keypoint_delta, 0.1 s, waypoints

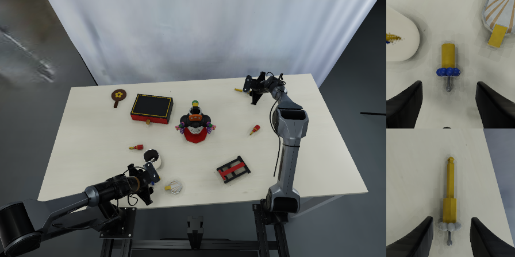R 294 866 767, -17 80 57, 29 -52 81, 35. L -194 865 279, 17 91 37, 51 24 -83, 51. Camera 934, -1 85 53, 100 1 0

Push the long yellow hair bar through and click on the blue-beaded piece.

R499500500500503496503499504 L497501499503501494497500502
